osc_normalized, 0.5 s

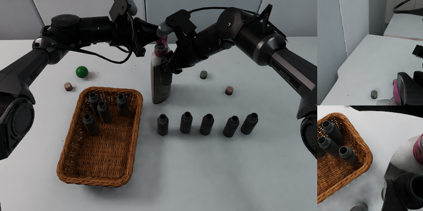R 455 -15 201, 29 57 -77, 75 -63 -18, 30. L 502 8 265, 33 -90 -28, -94 -35 1, 9. Camera 3 2 696, 55 1 -84, 0 -100 -1

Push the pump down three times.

[0.000, 0.000, 0.000, 0.000, 0.000, 0.000, 0.60, 0.003, 0.001, -0.097, 0.000, 0.029, 0.007, 0.83]
